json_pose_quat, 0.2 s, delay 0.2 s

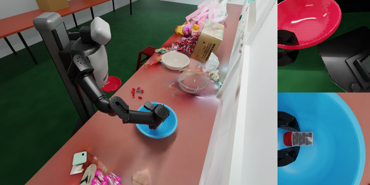R 461 -259 53, -18 19 -96, 59 80 5, 38. L -91 354 -43, 47 -22 -86, -76 39 -51, 7. Camera 386 -888 1030, -4 71 -70, 100 5 0
{"right": {"position": [0.461, -0.259, 0.053], "rotation": [0.116, -0.308, -0.942, -0.065], "gripper": 0.038}, "left": {"position": [-0.091, 0.354, -0.043], "rotation": [0.148, -0.506, 0.821, -0.222], "gripper": 0.007}}

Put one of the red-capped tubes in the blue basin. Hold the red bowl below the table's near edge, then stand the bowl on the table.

{"right": {"position": [0.462, -0.261, 0.033], "rotation": [0.118, -0.311, -0.941, -0.062], "gripper": 0.026}, "left": {"position": [-0.055, 0.305, -0.078], "rotation": [0.142, -0.507, 0.819, -0.229], "gripper": 0.000}}
